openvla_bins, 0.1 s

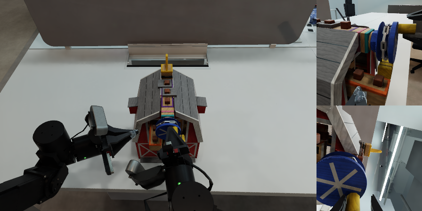R 32 64 515, -12 -76 64, -23 -60 -76, 25. L -64 70 583, 94 -26 21, 34 71 -62, 0. Camera 701, -3 -64 -77

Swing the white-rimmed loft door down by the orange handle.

128 128 128 128 128 128 69 131 128 128 128 128 129 0
